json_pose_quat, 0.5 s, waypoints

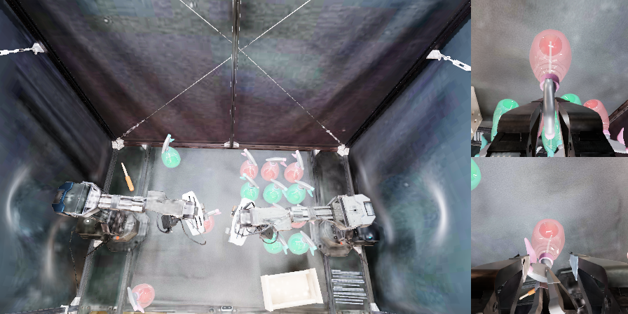R -23 -3 274, 10 31 -94, -96 29 -1, 41. L 15 97 221, 13 -26 -96, 94 34 3, 10. Camera -229 8 1245, 44 -2 -90, 2 -100 3
{"right": {"position": [-0.023, -0.003, 0.274], "rotation": [0.137, -0.588, 0.791, 0.096], "gripper": 0.041}, "left": {"position": [0.015, 0.097, 0.221], "rotation": [0.130, 0.569, 0.809, -0.072], "gripper": 0.010}}

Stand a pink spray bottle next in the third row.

{"right": {"position": [-0.104, 0.044, 0.282], "rotation": [0.156, -0.629, 0.751, 0.128], "gripper": 0.042}, "left": {"position": [-0.100, 0.091, 0.233], "rotation": [0.133, 0.747, 0.633, -0.155], "gripper": 0.000}}
